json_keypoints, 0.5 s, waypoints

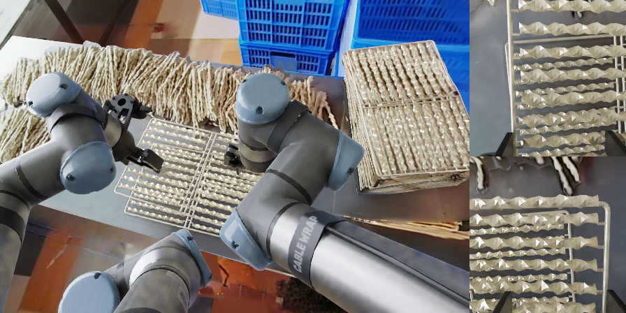R 332 79 110, 1 7 -100, -11 -99 -7, 88. L 310 362 110, 6 -7 -100, -11 -99 7, 88. Camera 73 0 757, 41 20 -89, 22 -97 -11
{"right": {"points": [330.5, 71.1, 229.8, 337.5, 132.4, 113.7, 326.0, 25.7, 106.5]}, "left": {"points": [302.5, 371.1, 229.5, 304.3, 308.9, 113.6, 315.9, 415.7, 106.6]}}

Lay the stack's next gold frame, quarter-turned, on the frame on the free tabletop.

{"right": {"points": [327.9, 87.8, 194.1, 332.2, 149.9, 78.4, 325.1, 43.4, 70.5]}, "left": {"points": [289.4, 381.4, 191.8, 293.1, 318.1, 76.6, 301.1, 425.1, 68.3]}}
